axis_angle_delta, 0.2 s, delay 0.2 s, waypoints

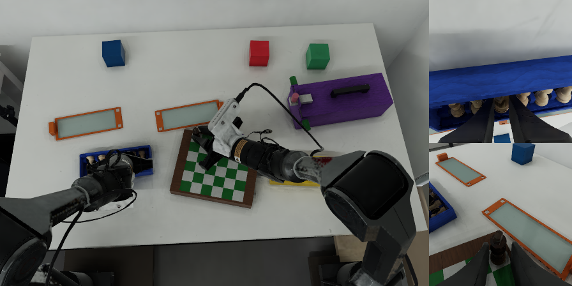R 336 26 60, 52 69 -50, 80 -61 0, 21. L 290 218 25, 49 18 -85, -9 98 16, 14. Camera 0 -1 853, 37 -1 -93, -3 -100 0

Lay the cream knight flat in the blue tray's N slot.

right position: 0.0 0.0 -0.1; rotation: -0.17 -0.90 0.41 0.3; gripper: 2.2
left position: 0.2 -0.2 0.2; rotation: -0.94 -0.30 0.17 0.7; gripper: 0.0
